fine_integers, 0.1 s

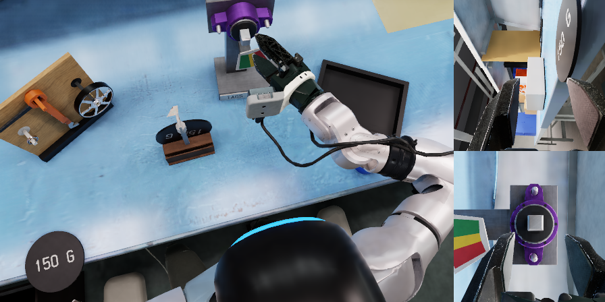R 374 -83 256, 91 42 -9, 10 -2 99, 43. L 29 366 36, 86 51 4, 3 1 -100, 39. Camera 80 40 720, 27 -6 -96, -23 -97 0
37379,-8341,25621,10782,15779,15011,4336,2887,36559,3619,-13868,7862,-8229,3913

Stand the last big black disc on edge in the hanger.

37386,-8349,25630,10774,15765,15020,4426,2017,36483,1890,-14168,8048,-8010,3798
